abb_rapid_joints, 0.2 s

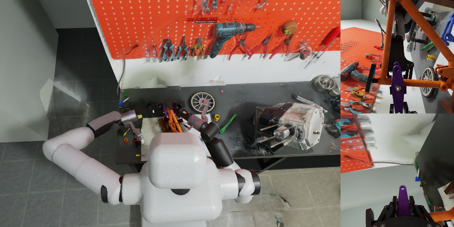R joints -3 17 -17 -125 119 12 -42, 438 5 197, 69 69 -23, -23 -9 -97, 25. L joints -80 56 119 -90 18 -36 38, 440 59 191, 31 -95 4, -22 -11 -97, 20. Camera -117 42 1152, 47 -3 -88, -5 -100 1
T_ROB_R: MoveAbsJ [-2.5,17.5,-17.1,-124.7,118.7,11.6,-41.6], vmax, fine, tool0;
T_ROB_R: g_MoveTo 25.1;
T_ROB_L: MoveAbsJ [-79.5,55.8,118.9,-90.0,17.9,-36.4,38.0], vmax, fine, tool0;
T_ROB_L: g_MoveTo 19.6;

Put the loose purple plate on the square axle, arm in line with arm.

T_ROB_R: g_MoveTo 0.0;
T_ROB_L: MoveAbsJ [-79.5,55.1,118.8,-89.8,17.5,-36.2,37.8], vmax, fine, tool0;
T_ROB_L: g_MoveTo 6.1;
